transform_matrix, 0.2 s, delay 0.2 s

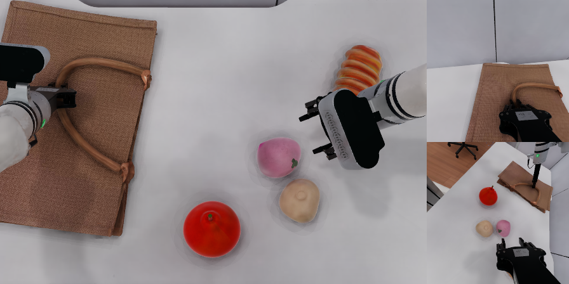R 432 -95 107, 10 40 -91, 89 38 26, 45. L 535 313 27, 58 -5 -81, -9 -100 0, 14. Camera 103 58 1043, 32 0 -95, 0 -100 0
right matrix: -0.453 0.887 0.095 0.432 0.833 0.382 0.401 -0.095 0.319 0.261 -0.911 0.107; gripper: 0.045
left matrix: 0.808 -0.091 0.582 0.535 -0.075 -0.996 -0.051 0.313 0.584 -0.002 -0.812 0.027; gripper: 0.014

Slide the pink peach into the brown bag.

right matrix: -0.455 0.882 0.122 0.438 0.832 0.373 0.410 -0.100 0.316 0.288 -0.904 0.069; gripper: 0.044
left matrix: 0.811 -0.092 0.578 0.520 -0.076 -0.996 -0.051 0.305 0.580 -0.002 -0.815 0.057; gripper: 0.000
